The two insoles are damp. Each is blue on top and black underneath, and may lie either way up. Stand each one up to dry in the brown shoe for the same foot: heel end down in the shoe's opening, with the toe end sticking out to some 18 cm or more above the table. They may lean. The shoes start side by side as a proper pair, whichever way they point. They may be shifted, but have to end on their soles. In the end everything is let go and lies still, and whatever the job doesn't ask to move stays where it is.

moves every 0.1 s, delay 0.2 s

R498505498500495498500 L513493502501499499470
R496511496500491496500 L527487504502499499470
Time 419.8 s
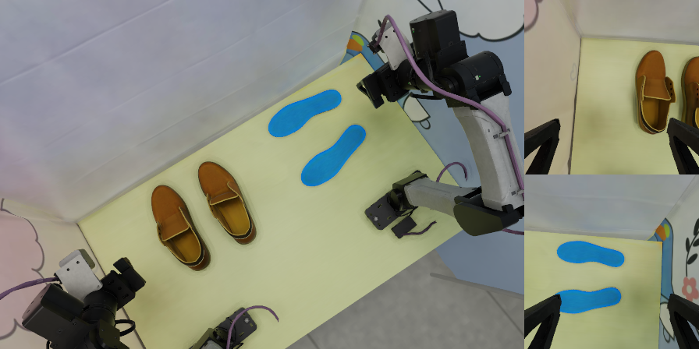C581 R562687335468586540580501560090 L423691230473588538580498560090

R496512496499490496500 L528485503503499499483
R495514494499488495500 L532479499504496500500
R494514494500486495500 L534476498505493500500
R492519492499483495500 L539475499505493499500
R493514493500486496500 L530481497504492499500
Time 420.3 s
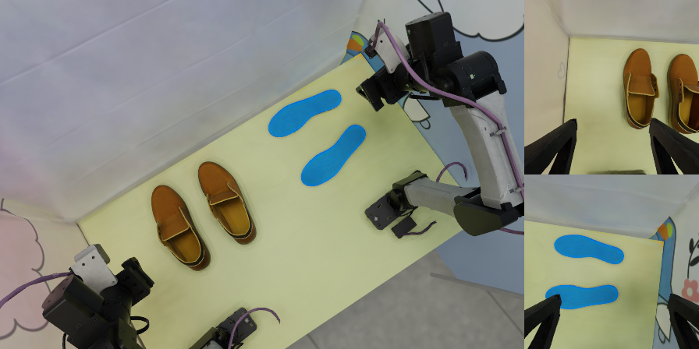C581 R562691335469588536574498567090 L434687233475588541581496558060

R493513493500485496500 L527481495505491499500
R492514492500484496500 L529482496506491499500
R493518491500483496500 L535478498507492500500
R493515492499486497500 L526480496507492500500
R493518491500483496500 L523480495507492500500
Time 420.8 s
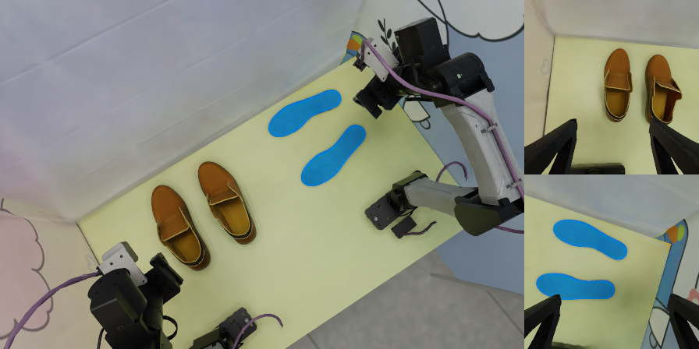C581 R561698333470591530562494578090 L450681236477585547581490558060

R492521489500479495500 L523481495508493499500
R493519489499482496500 L519484496506495500500
R493521488499480496500 L512486495506495500500
R493524488500477495500 L506488494505494500500
R493532484499474494500 L503491495504496501500
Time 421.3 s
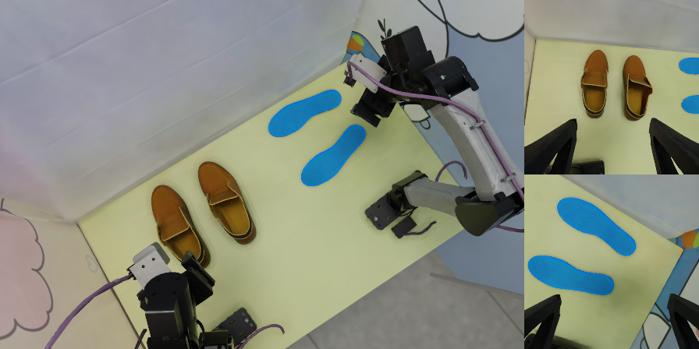C581 R560706330472593524546491588090 L461675237478582553581484557060

R494533483499472494500 L500492495503497501500
R494532483499471494500 L496494495502496501500
R494531483499471495500 L495494495502497501500
R495531483499471495500 L496494495502497502500
R496532482498471494500 L496494496502498502500
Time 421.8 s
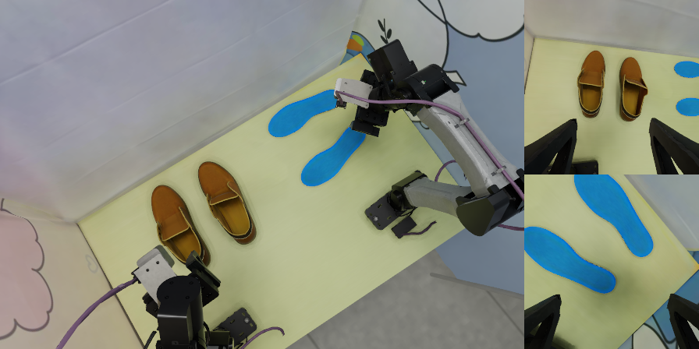C581 R559719325475596514516490598090 L463674237478581555580483558060

R496532481498471494500 L496494496502498502500
R497533481497470494500 L496494495
R499533481497471494500 L496494496
R500532481497471494500 L496494495
R501531480497471494500 L496494496
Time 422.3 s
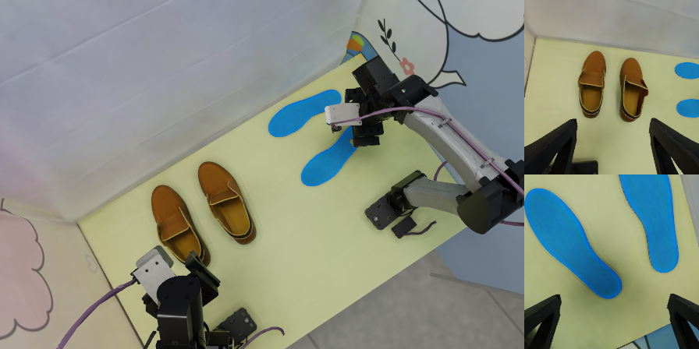C581 R558732319479598505482492598090 L463674237477581555580483558060

R502531480497471494500 L496494496
R503531480497472493500 L496494496
R504530482497474493500 L497494496
R504523486497479495500 L497494496
R505520488498483496500 L496494496
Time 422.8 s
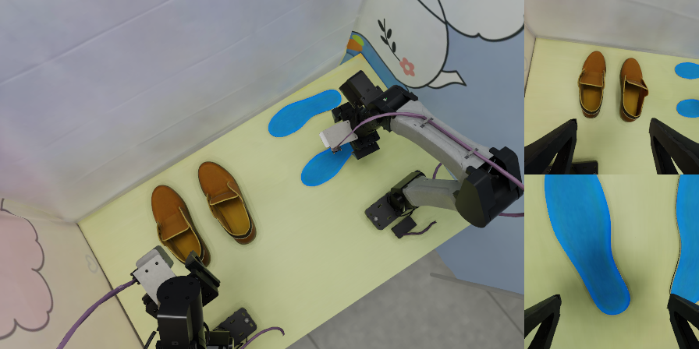C581 R558744313485599497451495587090 L463674237477581555580483558060

R505517489498486496500 L496495496
R505516488497487496500 L496494496
R505514489497489495500 L497494496
R505511491497492496500 L497494496
R506511491497494496500 L497495496
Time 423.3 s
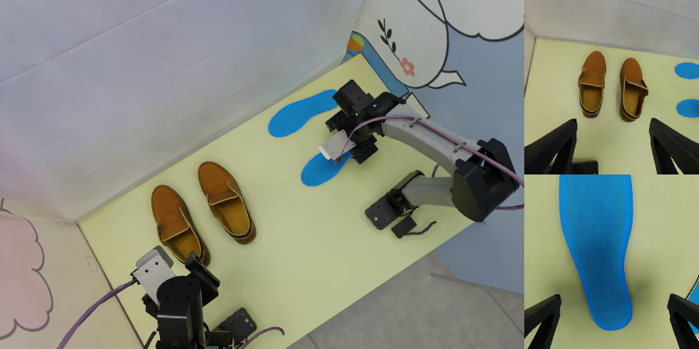C581 R558750311488599495437496578090 L463674237477581555580483558060

R506511491497495496500 L496495496
R507512490496495496500 L496494496
R506512490496496496500 L496495496
R506509490496497496500 L497495496
R506506490496497496500 L497495496
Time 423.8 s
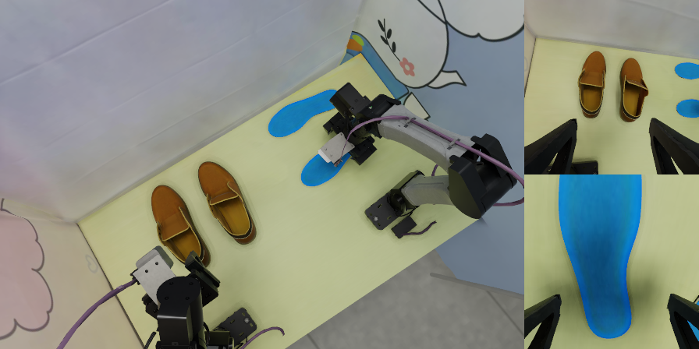C581 R558753311489599495434496575090 L463674237477581555580483558060

R506504491497498497500 L496495496
R507504491496498496500 L496495496
R508504490496498496500 L496495496
R508503490496498496500 L497495496
R508503490496498496500 L497495496
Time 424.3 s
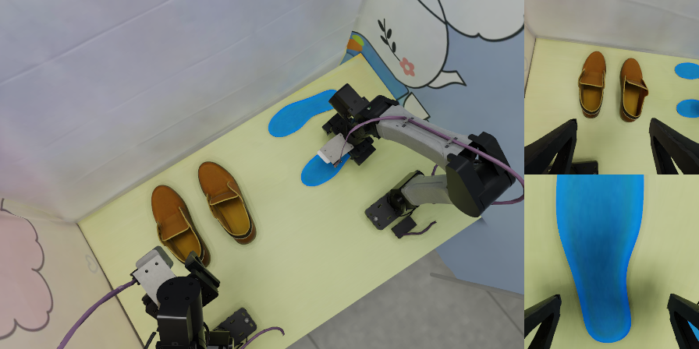C581 R558754311489599495433496574090 L463674237477581555580483558060

R508503490496498496500 L497495496
R508503490496498496500 L496495496
R507503490496498496500 L496495496
R507503490496499496500 L496495496
R506502491496499497500 L497495496
R506502493497500497500 L497495496
R506502493497500497500 L496495496
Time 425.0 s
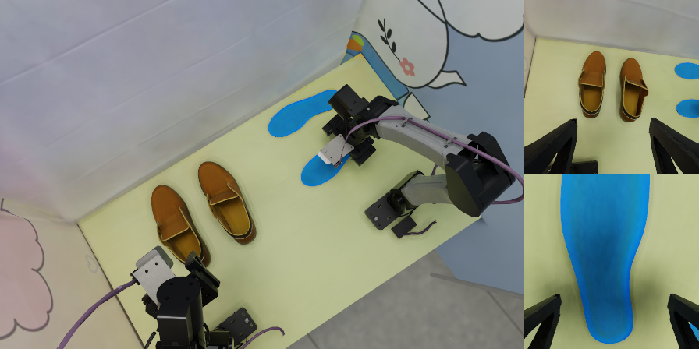C581 R558754310490599494432497573090 L463674237477581555580483558060

R505502493497500498500 L496495496
R505501493497500498500 L496495496
R505501494497500498500 L497495496
R504501494497500498500 L497495496
R504501494497500498500 L497495496
R504501494497500498500 L496495496
R504501494497500498500 L496495496
R504501494497500498500 L496495496
R504501495498500498500 L497495496
R503500496 L497495496
R502500498 L497495496
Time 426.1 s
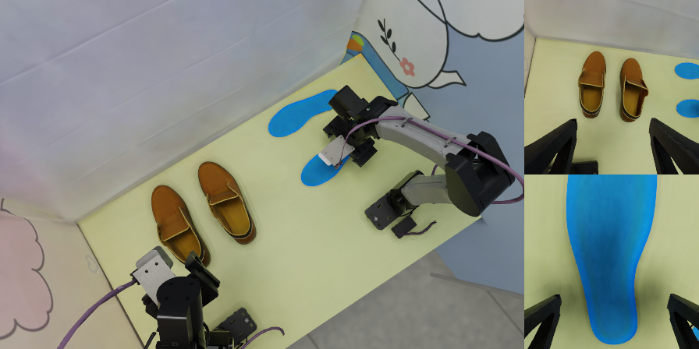C581 R559754309491599493432499573090 L463674237477581555580483558060

L497495496
L496495496
L496495496
R500503499 L496495496
R500506499 L497495496
R500506499 L497495496
R499507501 L497495497
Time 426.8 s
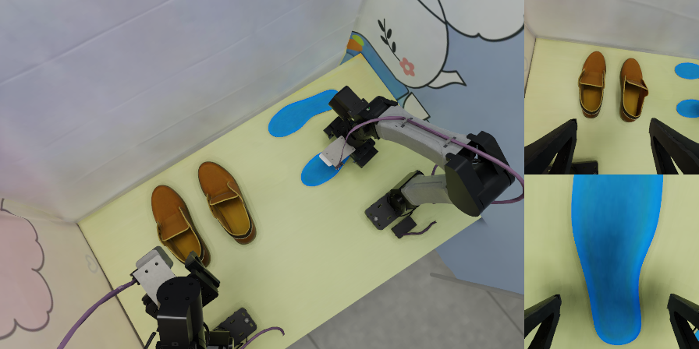C581 R560755308492599491432501573090 L463674237477580555580483558060

R497508503 L498496498
R496507504 L499498499
R496508504
R496507504
R496506504
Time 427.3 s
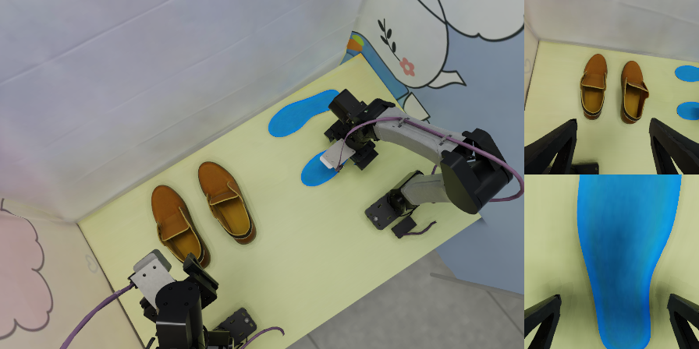C581 R561758308493599490432503573090 L462673236476579556579483559060

R496507504
R496508504
R496507504
R496507504
R495507505501500502500
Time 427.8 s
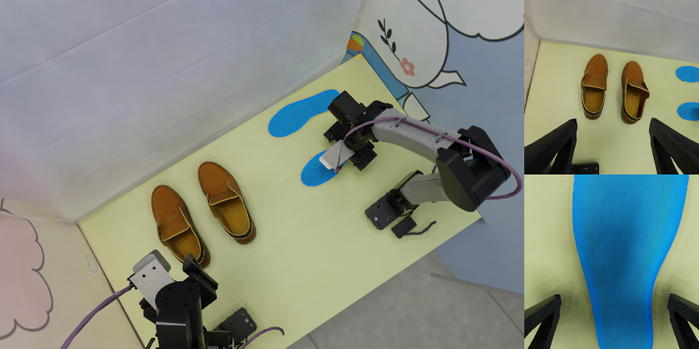C581 R561761307494599490432503573090 L462673236475579556579483559060

R496507504
R496506504
R496505504
R496505504
R496505504
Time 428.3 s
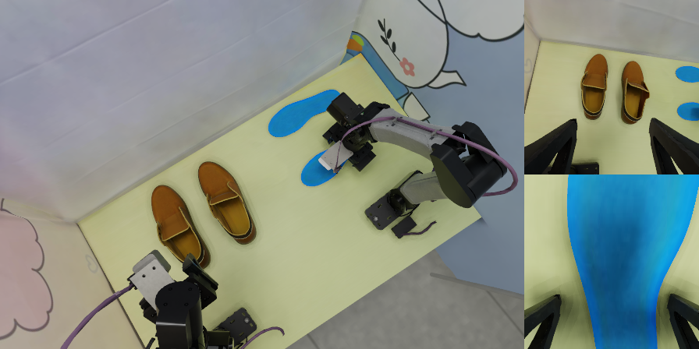C581 R561763307494599490432503573090 L462673236475579556579483559060

R500500500500500500500
hold
R500499500
R500498500
R501497500
R501496500
R501496500
R498497502501500501495
R496498504502500502495
R496499505502500502494
R496499505502500502494
R496499505502500502494
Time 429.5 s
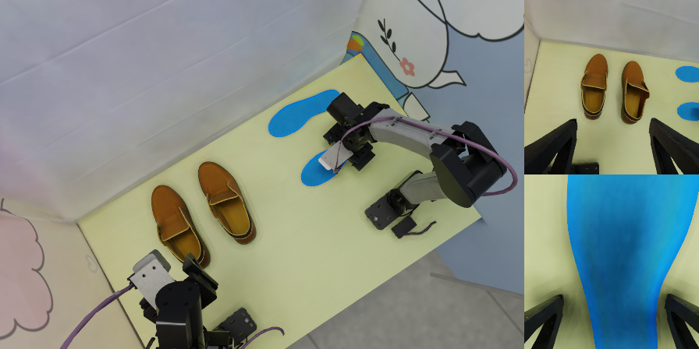C581 R561763307494599490432503573084 L462673236475579555579483559060

R495499505502500502494
R496499505502500502494
R496499504502500502494
R497499503502500502494
R500500500500500500494
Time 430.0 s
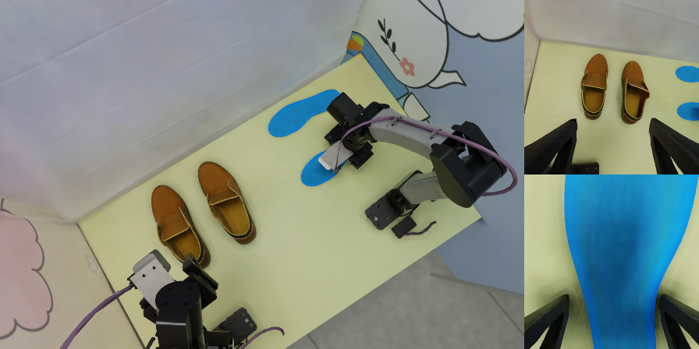C581 R561763308493599490432503573073 L462673236475579555579483559060

R500500500500500500494
R500500500500500500494
R500500500500500500494
R500500500500500500494
R500500500500500500494
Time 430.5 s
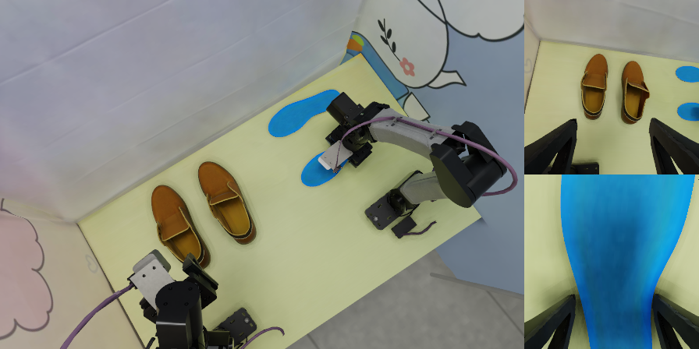C581 R560763308493599490432502573062 L462673236475579555579483559060

R500500500500500500494
R500500500500500500495
R496489497500501502495
R492478495499501503507
R481470489498503507500
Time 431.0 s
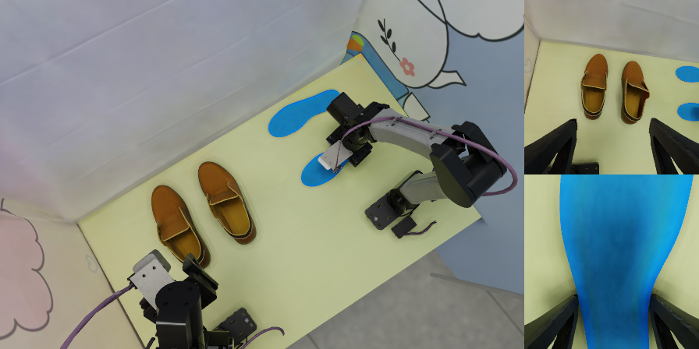C581 R561763308493599490432502573059 L462673236475579555579483559060

R471465485497505511494
R466466480495507513495
R474474483494507511494
R500500500500500500494
R500500500500500500494
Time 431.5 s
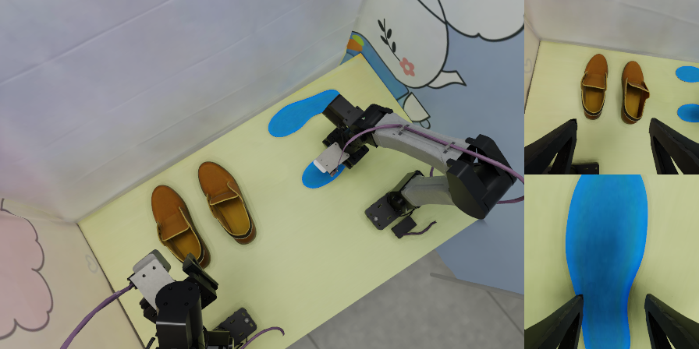C581 R552753303484598490432496573050 L462673236475579555579483559060

R501501500500499499494
R497498500501500501494
R498498501501501501494
R498498501501501501494
R498498501501501501494
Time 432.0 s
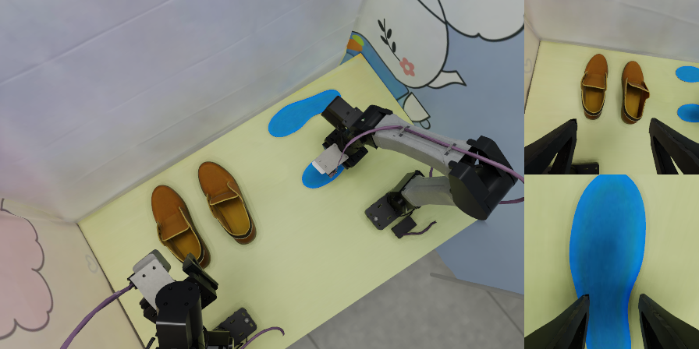C581 R553753303485598489432498573039 L462673236475579555579483559060

R498498501501500501494
R498498501501500501494
R498498501501500501494
R498498501501501501494
R498498501501501501494
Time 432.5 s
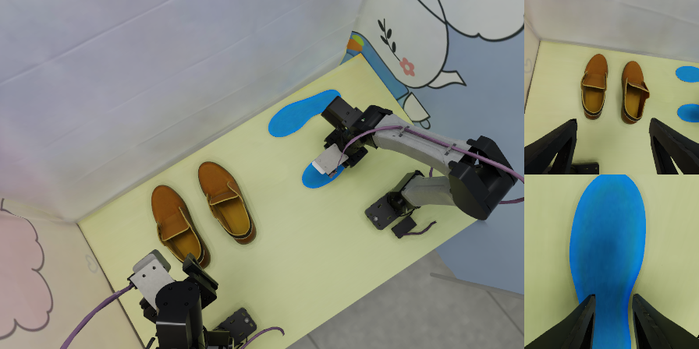C581 R553753303485598489432498573028 L462673236475579555579483559060

R498498501501501501494
R498498501501501501494
R498498502501501501494
R498498502501501501494
R498498502501501501494
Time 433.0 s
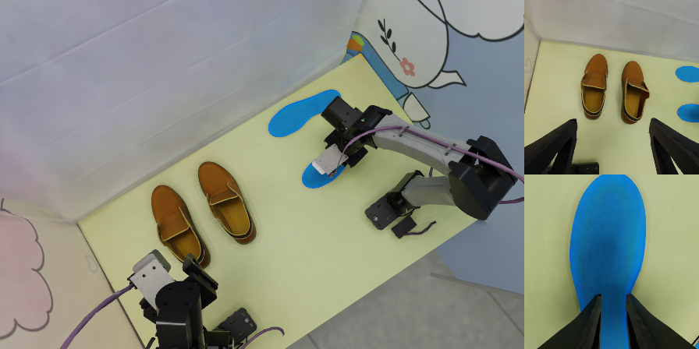C581 R553753303485598489432498573018 L462673236475579555579483559060

R498498502501501501494
R498498502501501501495
R498498502501501501495
R498498502501501501495
R498498502501500501495
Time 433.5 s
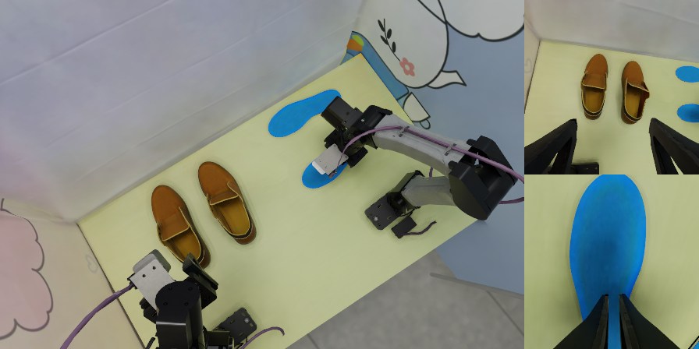C581 R553753303485598489432498573005 L462673236475579555579483559060

R498498502
R499498501
R499498501
R505492504501500498540
R512487507501501495540
R516490510501500495540
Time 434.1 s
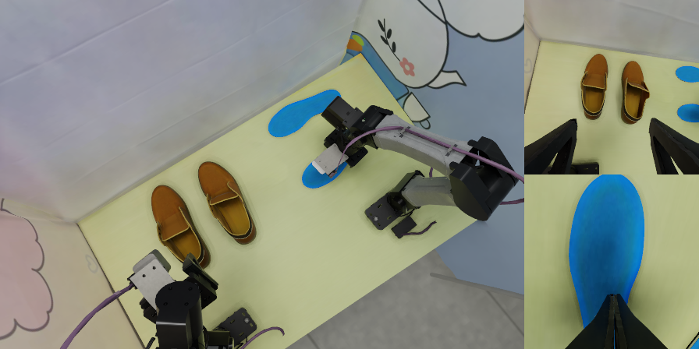C581 R553753303484598490432497573014 L462673236475579555579483559060

R517495510501500495540
R518502507501498495540
R515503505500497496524
R513504504500497497508
R510507501500497497500
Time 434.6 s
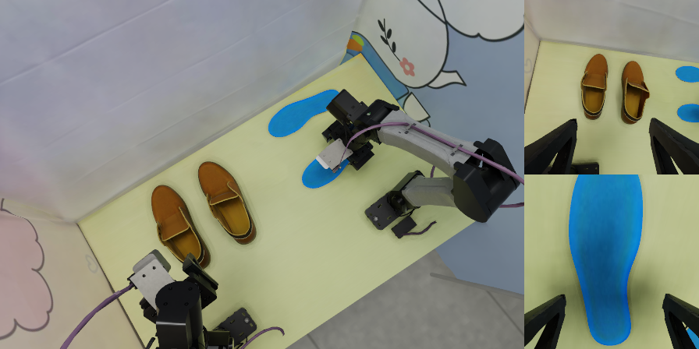C581 R557751307488599493434498575087 L462673236475579555579483559060

R508510499499498497500
R506512498499498498500
R504510500
R504508500
R503506501
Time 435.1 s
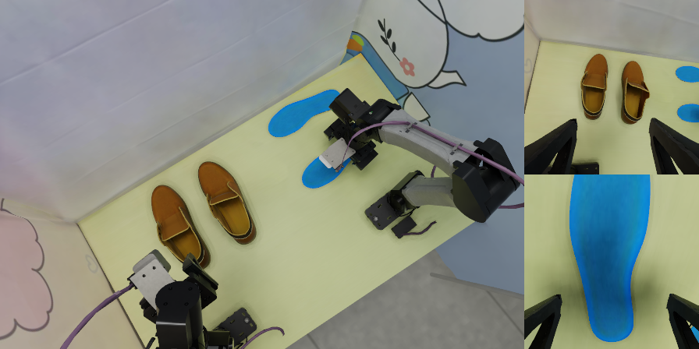C581 R559752307490599493433498574089 L462673236475579555579483559060

R504505500
R504505499
R504505499
R504505499
R504505499
R504505499
R504505499
R504504499
R502503499
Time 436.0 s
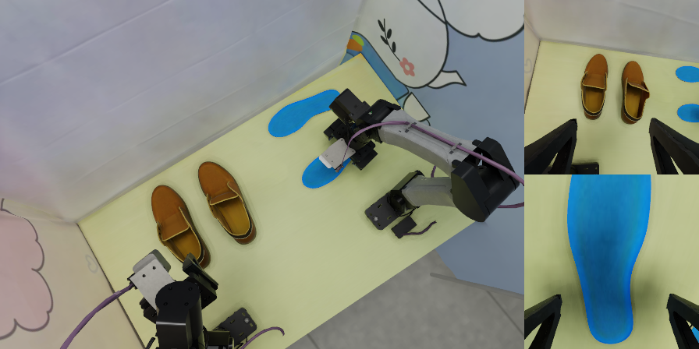C581 R559753307490599493432498574089 L462673236475579555579483559060

hold
hold
hold
R500504500
R500506500
R500507500
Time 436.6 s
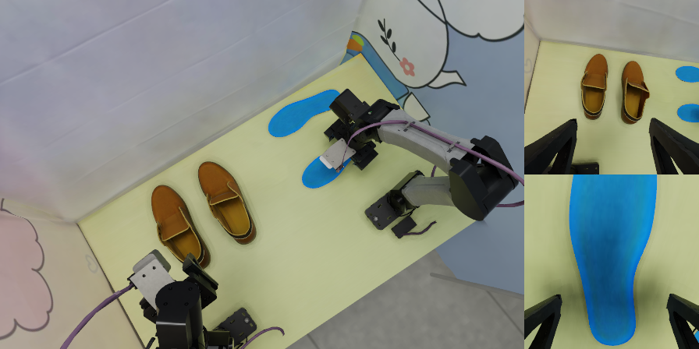C581 R559754307490599492432499573089 L462673236475579555579483559060

R499507501
R498507502
R498506502
R498507502
R498508502502500501500
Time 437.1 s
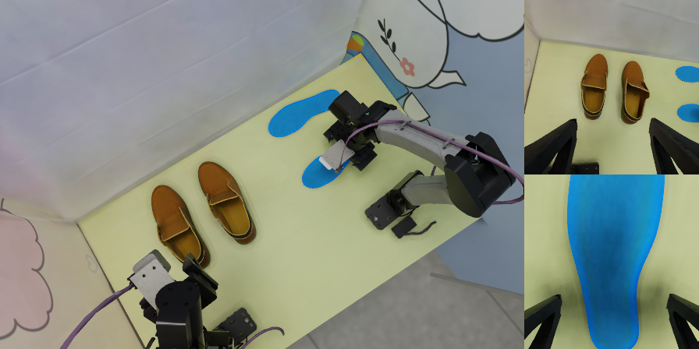C581 R560757307491599492432500573089 L462673236475579555579483559060

R499507502
R499507502
R497507504
R497507503
R498506502
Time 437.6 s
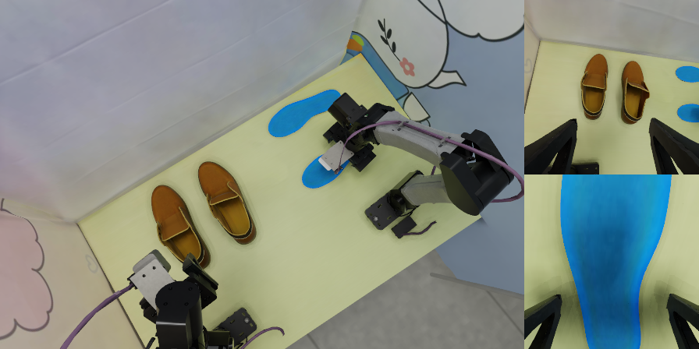C581 R560760307491599493432499573089 L462673236475579555579483559060

R498504502
R499504501
R499504501
R499505500
R499505501
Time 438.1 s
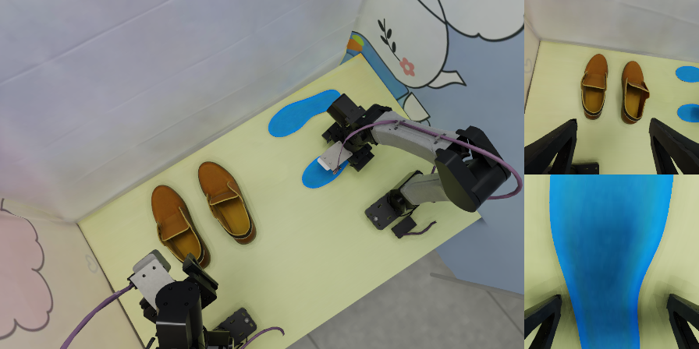C581 R559762308491599493432499573089 L462673236475579555579483559060

R499505501
R499504501
R500500500
hold
R500499500
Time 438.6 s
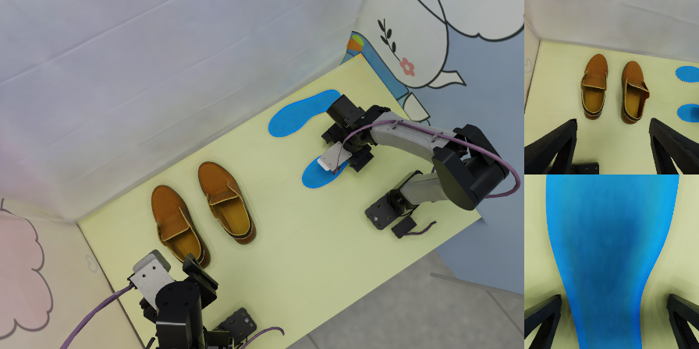C581 R559763308491599493432499573089 L462673236475579555579483559060

R500498500
R500497500
R500496500
R500496500
R502497498499500499495
R503498496499500499495
R503499496499500499494
R503498497499500499494
R502498497499500499494
R502498498499500500494
R502498498499500500494
